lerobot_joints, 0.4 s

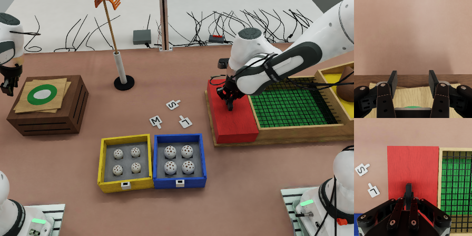R joints -2 9 33 -137 -15 147 43, 444 -262 116, 7 -2 -100, -2 -100 1, 17. L joints 10 7 -5 -130 39 132 -111, 524 660 175, 0 45 -89, 100 -2 -1, 50. Camera -195 7 869, 60 -4 -80, -7 -100 0
{"right_j1.pos": -2.3, "right_j2.pos": 9.0, "right_j3.pos": 32.6, "right_j4.pos": -137.0, "right_j5.pos": -15.0, "right_j6.pos": 146.8, "right_j7.pos": 43.1, "right_grip.pos": 20, "left_j1.pos": 10.4, "left_j2.pos": 7.3, "left_j3.pos": -4.5, "left_j4.pos": -129.8, "left_j5.pos": 38.7, "left_j6.pos": 132.1, "left_j7.pos": -110.9, "left_grip.pos": 57}

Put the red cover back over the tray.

{"right_j1.pos": -1.7, "right_j2.pos": 11.2, "right_j3.pos": 31.7, "right_j4.pos": -136.4, "right_j5.pos": -16.5, "right_j6.pos": 148.5, "right_j7.pos": 43.9, "right_grip.pos": 52, "left_j1.pos": 10.4, "left_j2.pos": 7.3, "left_j3.pos": -4.5, "left_j4.pos": -129.8, "left_j5.pos": 38.7, "left_j6.pos": 132.1, "left_j7.pos": -110.9, "left_grip.pos": 57}
